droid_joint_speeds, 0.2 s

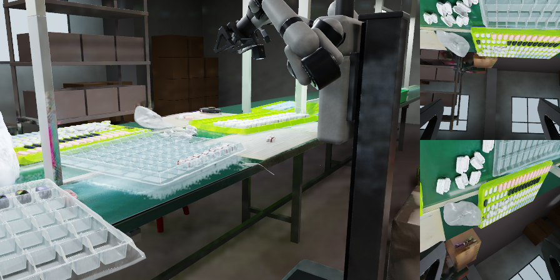R joints -49 59 -19 -119 -19 -49 -60, 457 -71 379, 38 55 -74, -14 83 55, 89. L joints 52 70 126 -141 6 -67 -69, 279 267 349, 78 1 -62, -5 100 -5, 89. Camera -451 1287 304, 60 -77 -20, -79 -61 -1

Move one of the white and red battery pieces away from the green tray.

[-0.61, -0.06, -0.87, 0.13, -0.16, 0.09, 0.01, 0.01, 0.00, 0.00, 0.00, 0.00, 0.00, 0.00, 0.00, 0.01]
